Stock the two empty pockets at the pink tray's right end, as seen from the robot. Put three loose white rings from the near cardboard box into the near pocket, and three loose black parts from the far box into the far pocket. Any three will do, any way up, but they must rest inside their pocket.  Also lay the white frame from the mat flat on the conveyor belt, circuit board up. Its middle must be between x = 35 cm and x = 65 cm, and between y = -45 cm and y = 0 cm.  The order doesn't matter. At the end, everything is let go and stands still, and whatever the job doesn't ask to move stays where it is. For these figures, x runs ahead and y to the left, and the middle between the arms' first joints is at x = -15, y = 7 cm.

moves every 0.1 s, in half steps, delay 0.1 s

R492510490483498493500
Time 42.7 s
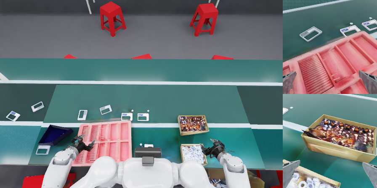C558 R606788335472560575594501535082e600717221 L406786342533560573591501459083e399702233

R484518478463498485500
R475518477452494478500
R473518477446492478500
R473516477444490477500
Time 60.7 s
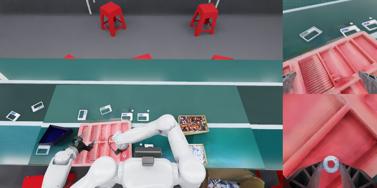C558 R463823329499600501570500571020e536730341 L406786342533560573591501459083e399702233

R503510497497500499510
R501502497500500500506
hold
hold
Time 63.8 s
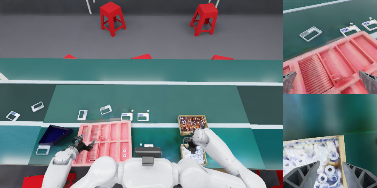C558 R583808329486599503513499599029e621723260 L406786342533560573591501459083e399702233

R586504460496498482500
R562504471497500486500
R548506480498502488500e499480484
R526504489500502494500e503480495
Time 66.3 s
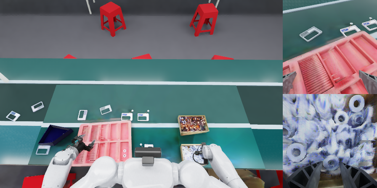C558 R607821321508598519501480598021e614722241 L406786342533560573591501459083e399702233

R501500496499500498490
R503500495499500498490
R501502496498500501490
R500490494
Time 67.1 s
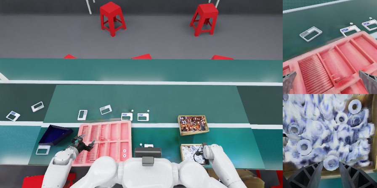C558 R606814319508598519500481598020e613721237 L406786342533560573591501459083e399702233

R457464504
R468484505
R489494506
hold
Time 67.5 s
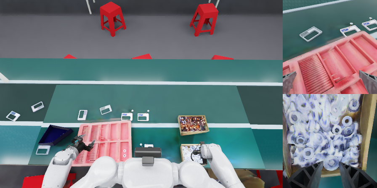C558 R600807319508598519501481598020e612720235 L406786342533560573591501459083e399702233

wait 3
R478500510499500504490
R456500519500498513490
R421502535499498522490
R403502545498500524490
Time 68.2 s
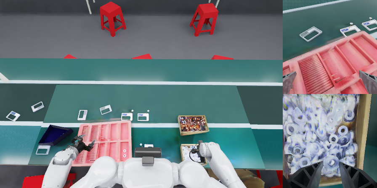C558 R593807321502598518503481598020e614721239 L406786342533560573591501459083e399702233

R387498553499500522490
R378498556498502520490
R369498551498504511490
R374498547497504503490
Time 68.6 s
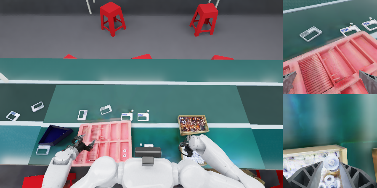C558 R569808331486598517512485598019e620720260 L406786342533560573591501459083e399702233

R377496537497500497490
R369502532494504494500e440422746
R341510518490504497500e413478730
R500500500500500500500
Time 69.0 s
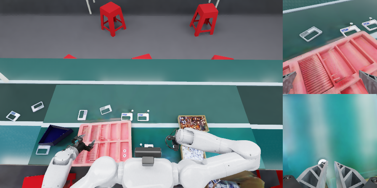C558 R549806340485597517520486597008e621705294 L406786342533560573591501459083e399702233

R500500500500500500500
R494496506499514503500
R480498505
R499504498
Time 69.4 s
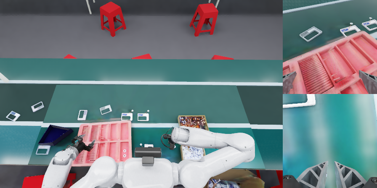C558 R545806341485597517521487597008e618704302 L406786342533560573591501459083e399702233

hold
hold
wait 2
R525504492494500496507
R549506481488500489507
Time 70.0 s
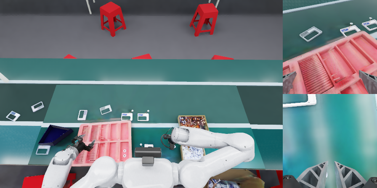C558 R546806340486598516520487597009e618704303 L406786342533560573591501459083e399702233

R563526481482502483514
R562544483478502480510
R542552488483500482509e469484559
R518550490488498489505e464490563
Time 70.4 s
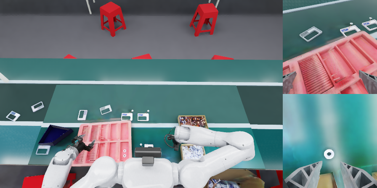C558 R557812337496600504521497598024e616703305 L406786342533560573591501459083e399702233

R507528496494496494500
R503510497
hold
hold
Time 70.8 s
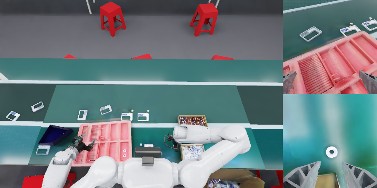C558 R558817336500600500519500598028e612702312 L406786342533560573591501459083e399702233

hold
R502518499
R504536499
R501542497
R501540496
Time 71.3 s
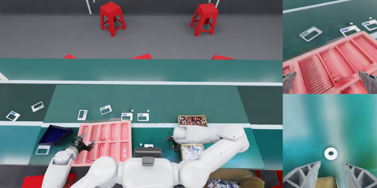C558 R559821336500600500520500598028e611703314 L406786342533560573591501459083e399702233

R499532498e481504525
R499526498e481500525
R502518499
R500516500
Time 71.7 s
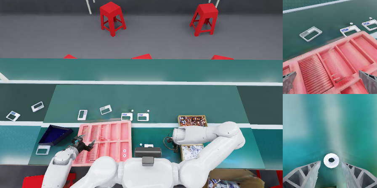C558 R559827336500600500520500598028e609705318 L406786342533560573591501459083e399702233

R499510498
R500504500
R498500501501500502478e492492507
R498500501501500502478e492492507
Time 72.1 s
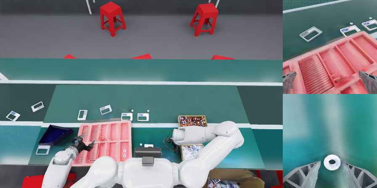C558 R559829335500600499520501598024e608706319 L406786342533560573591501459083e399702233

R501500502502500499487
R498500501500500500487
R499500498500500500487
R500486500
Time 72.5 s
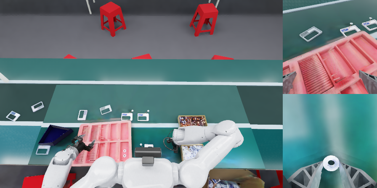C558 R559829336500600500519500598020e608705319 L406786342533560573591501459083e399702233

R500474500
R498448501
R498430501
R478438510e496454493
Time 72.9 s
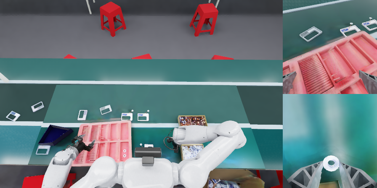C558 R559822335501600499519501598020e608701317 L406786342533560573591501459083e399702233

R461454511e479464518
R475478506
R491492505
hold
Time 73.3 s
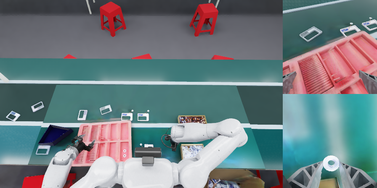C558 R554815336500600500520500598020e607695318 L406786342533560573591501459083e399702233

hold
R482488510502500506490
R464476519501500510490
R429472522504502518490
R405476519505504521490e479498524
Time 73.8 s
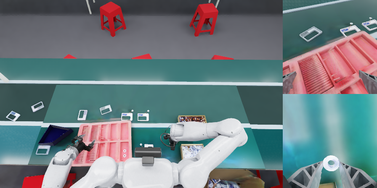C558 R547811339493600501521500598020e605695319 L406786342533560573591501459083e399702233

R384484507505506521490e464510542
R374488502505504520490
R365494493502504512490
R366500490499504504490
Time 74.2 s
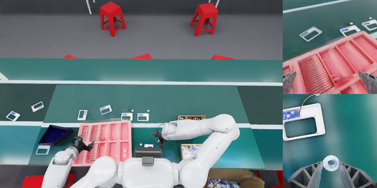C558 R526808341481598505526500596020e599697326 L406786342533560573591501459083e399702233

R364502485499502503490
R364504485501504502490
R362504485499504498490e362518561
R360506486498502494490e350512549
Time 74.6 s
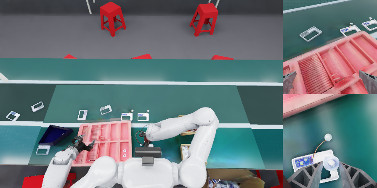C558 R496808339481598505533501594020e575704340 L406786342533560573591501459083e399702233

R361512490497502486490
R363518487494502481490
R377532487494502481490
R392544488494502481490e342528477
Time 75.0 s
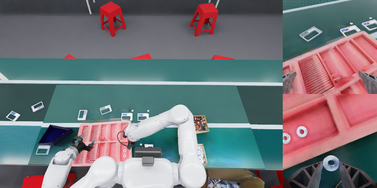C558 R474811338492600503537501593020e549708345 L406786342533560573591501459083e399702233

R433558489496500487490e390534476
R463564496500496494490
R491556492
R498540494
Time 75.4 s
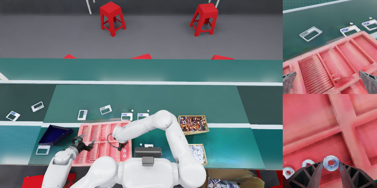C558 R462823337499600500536500593020e530715342 L406786342533560573591501459083e399702233

R501520496499502498514
R499506498499502498510
R498500501500500500507
hold
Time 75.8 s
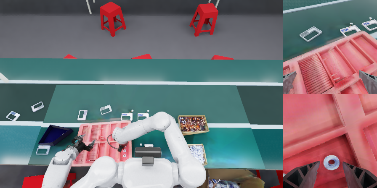C558 R462825337500600500537500593030e529717341 L406786342533560573591501459083e399702233

hold
hold
R502478499
R502456499
R527446497502510499500
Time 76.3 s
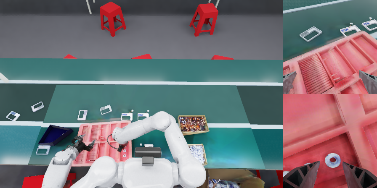C558 R462822336500600499537501593030e530716342 L406786342533560573591501459083e399702233

R555450494502520499500
R571466493502538499512
R574478494503554501512
R577488491502560499519
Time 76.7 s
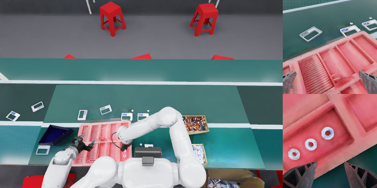C558 R472814334500600500556500583037e538708344 L406786342533560573591501459083e399702233

R578494488499560498513
R576498489500560500520
R578498488500562500514e594530502
R580500486499562498520e602546495
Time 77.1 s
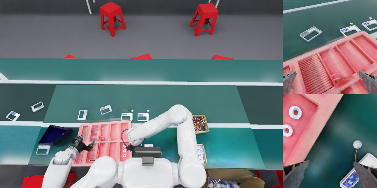C558 R487813332500600501586500551062e552706345 L406786342533560573591501459083e399702233

R573502478496562501514
R573504478496560501511
R575504483498560501500e599546473
R563510485498540501500e587552471
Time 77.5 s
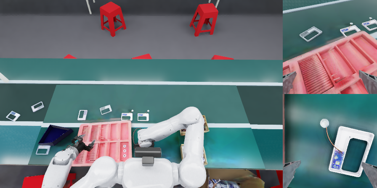C558 R502813329500600501600500509081e569713343 L406786342533560573591501459083e399702233

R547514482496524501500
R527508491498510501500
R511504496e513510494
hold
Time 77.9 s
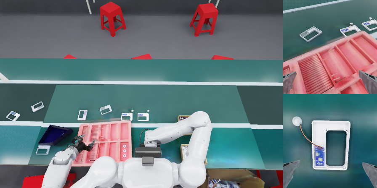C558 R510815327500600500600500494082e580719339 L406786342533560573591501459083e399702233

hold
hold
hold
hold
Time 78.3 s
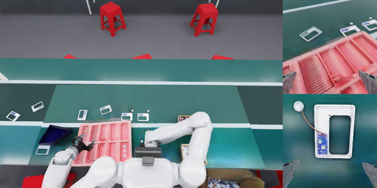C558 R510815327500600500600500494082e581719339 L406786342533560573591501459083e399702233

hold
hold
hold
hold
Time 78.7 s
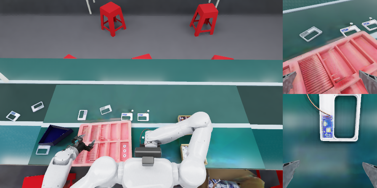C558 R510815327500600500600500494082e581719339 L406786342533560573591501459083e399702233

R504508518
R510516537
R516526560502500499500
R521532567501498497500e517522488
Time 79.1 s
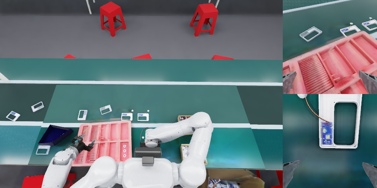C558 R510817331499600500600501496082e582720339 L406786342533560573591501459083e399702233

R517540556e513534487
R512546534
R504540513
R503534503
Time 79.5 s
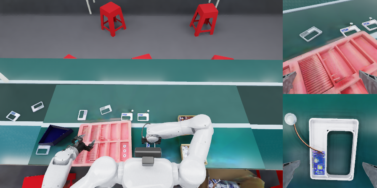C558 R513825341500600501600500496082e583724337 L406786342533560573591501459083e399702233

R499522496
R501512497
R500504500500500500473
R500502500500500500473
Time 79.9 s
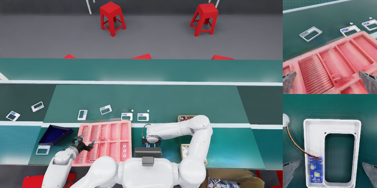C558 R513828341500600500600500496076e583726337 L406786342533560573591501459083e399702233

R500502500500500500484
R500502500500500500489
R500502500500500500489
R500502500500500500489
R500492500
R500482500
R499462504e517492494
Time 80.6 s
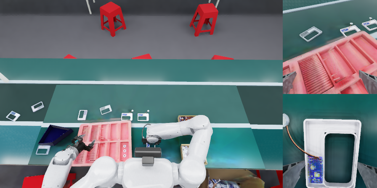C558 R513827341500600500600500496067e583726337 L406786342533560573591501459083e399702233

R499446511e521488493
R498456524
R500470538
R502484531
